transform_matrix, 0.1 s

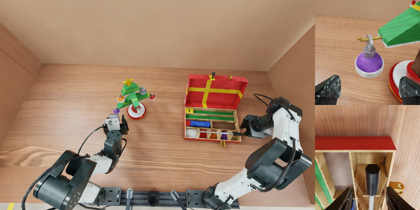R 301 -429 102, 1 22 -98, -100 5 1, 36. L 353 202 112, 95 16 -26, 17 -99 0, 55. Camera 54 -19 862, 45 2 -89, 3 -100 -1
right matrix: -0.053 -0.999 0.007 0.301 -0.974 0.053 0.220 -0.429 -0.220 0.005 -0.975 0.102; gripper: 0.036
left matrix: 0.258 0.169 0.951 0.353 0.041 -0.986 0.165 0.202 0.965 -0.004 -0.261 0.112; gripper: 0.055

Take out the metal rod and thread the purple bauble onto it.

right matrix: -0.047 -0.999 0.013 0.301 -0.974 0.049 0.220 -0.429 -0.220 -0.003 -0.976 0.103; gripper: 0.037
left matrix: 0.259 0.169 0.951 0.353 0.041 -0.986 0.164 0.202 0.965 -0.003 -0.262 0.112
